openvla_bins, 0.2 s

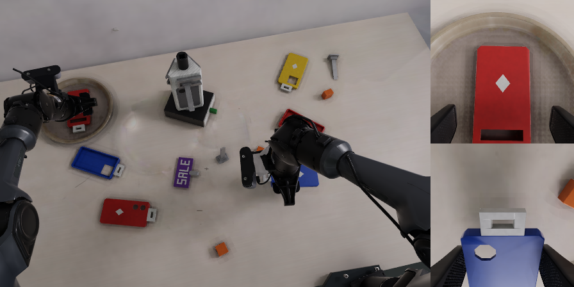R 152 70 721, 12 34 93, -5 -93 35, 59. L -372 -95 811, -9 -12 99, 98 -18 7, 80. Camera 764, 0 -38 -92

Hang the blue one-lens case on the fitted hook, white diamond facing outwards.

111 124 120 134 113 137 48 128 128 128 128 128 128 204
